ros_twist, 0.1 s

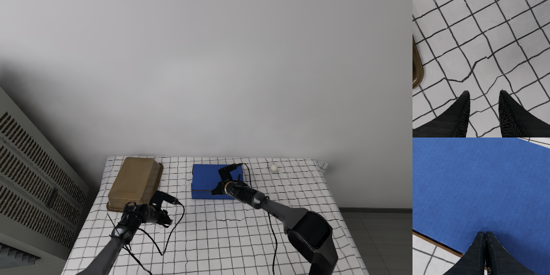R 399 -16 115, 55 26 -79, 42 -91 -1, 0. L 252 237 123, 35 -14 -93, -40 -92 -1, 26. Camera -67 48 936, 69 1 -73, 1 -100 0

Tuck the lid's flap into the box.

right_twist: {linear: {x: -0.003, y: -0.003, z: 0.030}, angular: {x: 0.00, y: 0.00, z: 0.00}}
right_gripper: {position: 0.000}
left_twist: {linear: {x: 0.000, y: 0.000, z: 0.000}, angular: {x: 0.03, y: -0.02, z: -0.07}}
left_gripper: {position: 0.026}
